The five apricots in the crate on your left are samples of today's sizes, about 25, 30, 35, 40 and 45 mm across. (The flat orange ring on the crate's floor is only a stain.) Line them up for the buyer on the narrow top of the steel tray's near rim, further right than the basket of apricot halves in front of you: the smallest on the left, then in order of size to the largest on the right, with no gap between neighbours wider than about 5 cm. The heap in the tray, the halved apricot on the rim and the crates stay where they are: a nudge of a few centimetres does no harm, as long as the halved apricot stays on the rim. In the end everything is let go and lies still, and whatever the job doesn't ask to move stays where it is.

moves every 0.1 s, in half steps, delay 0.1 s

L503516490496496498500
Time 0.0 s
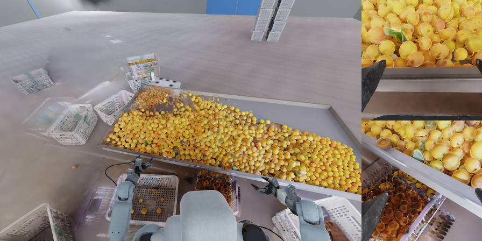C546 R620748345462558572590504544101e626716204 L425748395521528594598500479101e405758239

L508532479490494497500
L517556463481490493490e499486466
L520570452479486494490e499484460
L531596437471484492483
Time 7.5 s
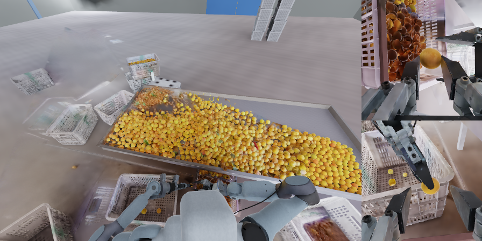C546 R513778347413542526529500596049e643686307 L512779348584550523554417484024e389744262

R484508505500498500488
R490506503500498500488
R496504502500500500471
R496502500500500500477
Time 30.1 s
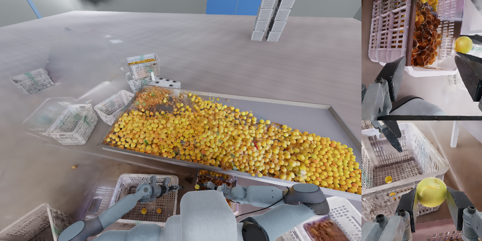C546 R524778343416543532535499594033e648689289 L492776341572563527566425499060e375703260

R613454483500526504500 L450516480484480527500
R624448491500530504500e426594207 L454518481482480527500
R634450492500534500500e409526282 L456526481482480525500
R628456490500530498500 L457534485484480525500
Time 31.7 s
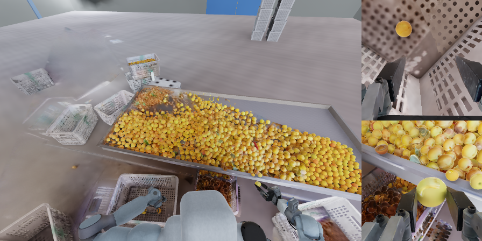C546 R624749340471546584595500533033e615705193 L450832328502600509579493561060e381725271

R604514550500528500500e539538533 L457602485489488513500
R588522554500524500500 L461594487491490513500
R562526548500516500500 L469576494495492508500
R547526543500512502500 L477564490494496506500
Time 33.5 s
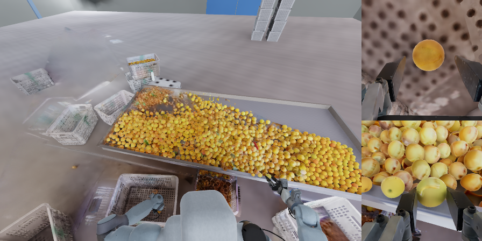C546 R650759356492546588600500509033e627713204 L440869326491600501573505568060e391744274

R502512500 L496518496498498500490
R500508500 L496510496498500500473
R500506500 L498504498500500500478
R500506500 L498502500500500500486
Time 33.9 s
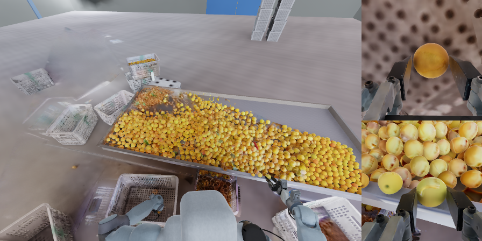C546 R651761356492546589600500509033e627714205 L440873325492600501573505568042e392745274

R500504500 L498502498500500500492
R500504500 L498500498500500500492
R500504500 L498500498500500502492
R500504498
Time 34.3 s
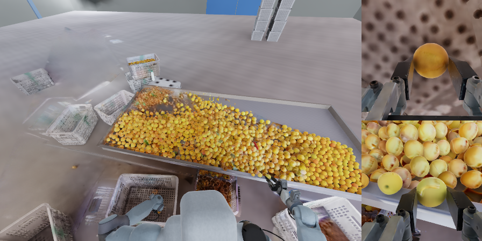C546 R651761356492546589600500509033e627714205 L440873325492600501573505568038e392745274

R500504498
R500504498
R500504498
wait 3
R500502500498500500519 L502482500
R500502500498500500519 L504464500
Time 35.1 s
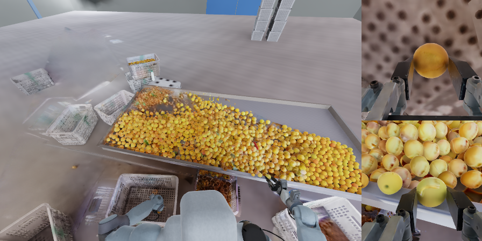C546 R651761356492546588600500509035e627714205 L440872325491600501573506568038e391744274

R500498500500500500514 L510438505502500498490
R500494502 L517418511504502496490
R497484486 L527396514504504494490
R496476470 L535382515506504494490
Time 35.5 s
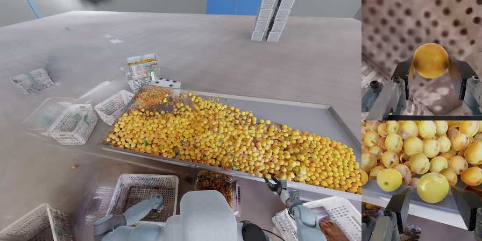C546 R651762355492547588600500509051e626713204 L441860324492600501573506568038e388739273

R474468450500492500500 L544374519507506491490
R451464439500486500500 L547376517507508489490e481464485
R417470442502478500500 L548378518509508489490e483468489
R388476450502470500500 L549380516509508489490
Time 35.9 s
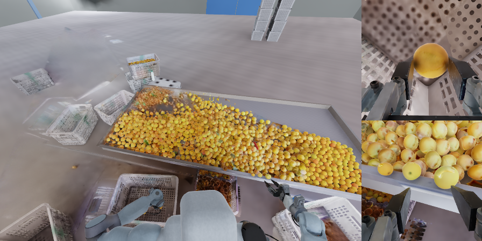C546 R644756345486547587599500516051e620709197 L448836326497600504576500565038e383731271

R369486464502466500505 L554380520511510487490
R366494474502466500505 L558382526513512485490
R360502482500466502505 L568392527516518479490
R361504486500466502500 L576400530520522474490
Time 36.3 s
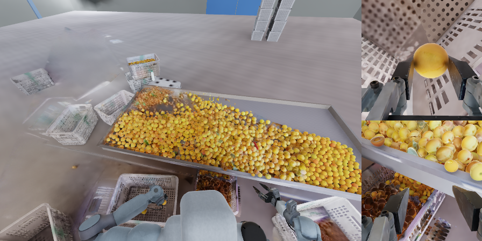C546 R619754338466546582593500538055e614705193 L459813329507599511580488559038e380724270

R359508493502464502500 L574416529522522472490
R359512497502464502500 L574426529522524470490
R359514499500464504500 L568440525520524472490
R360516502500464504500 L568448527520522472490
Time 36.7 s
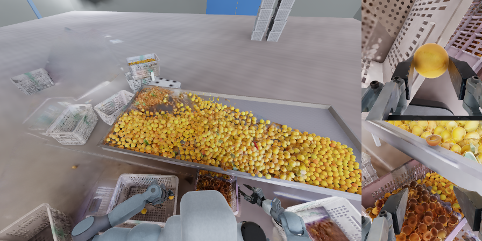C546 R588758336445545570579501562057e620705197 L477795335533592522583461539038e378717268

R362520506502466502500e560526558 L566456525520522472490
R362522506502466502500e568530573 L564462523520522470490
R360522508502466504500 L560468526520522470490
R364526510500466502500 L556474526520522472490
